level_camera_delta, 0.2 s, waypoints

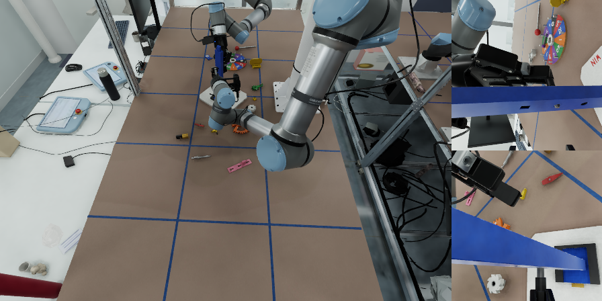R -8 809 1118, 14 82 -56, -67 49 56, 13. L -62 771 1008, -22 33 92, 10 94 -31, 52. Camera 1006, 0 82 57, 100 0 0

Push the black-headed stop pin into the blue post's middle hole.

R493500492500500500487 L500500500500500500499
